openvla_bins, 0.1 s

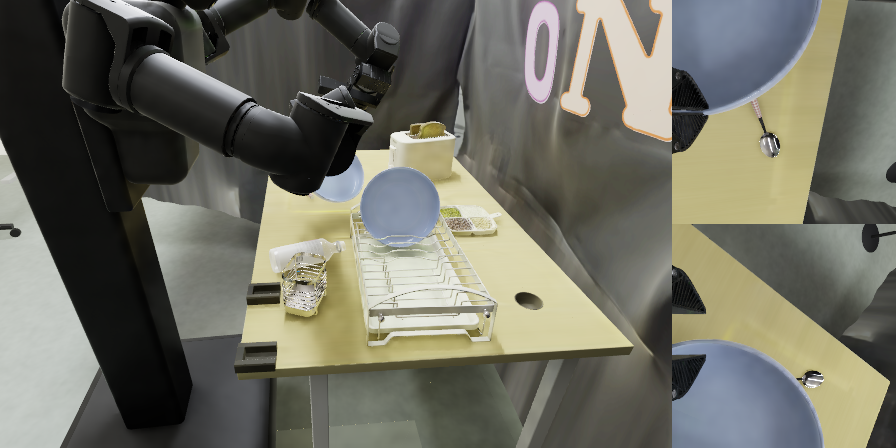R -79 -140 1104, -27 27 92, 86 -37 36, 32. L -6 -260 1225, -42 50 76, -4 -84 54, 3. Camera 614, 0 -87 -50

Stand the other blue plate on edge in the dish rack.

127 129 130 128 128 128 76 128 128 128 128 128 128 0
